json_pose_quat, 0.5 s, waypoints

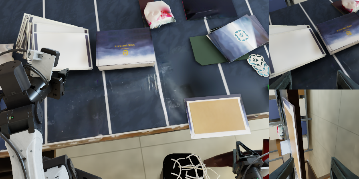R 290 -278 -2, 82 43 -38, -34 -16 -93, 45. L 261 335 234, 84 9 -54, 7 -100 -5, 56. Camera 1 9 915, 38 13 -92, 34 -94 1
{"right": {"position": [0.290, -0.278, -0.002], "rotation": [0.480, -0.709, 0.433, -0.283], "gripper": 0.045}, "left": {"position": [0.261, 0.335, 0.234], "rotation": [0.040, -0.877, -0.020, -0.478], "gripper": 0.056}}

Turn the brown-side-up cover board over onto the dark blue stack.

{"right": {"rotation": [0.479, -0.709, 0.433, -0.284]}, "left": {"position": [0.247, 0.346, 0.237], "rotation": [0.072, -0.871, -0.039, -0.484], "gripper": 0.057}}
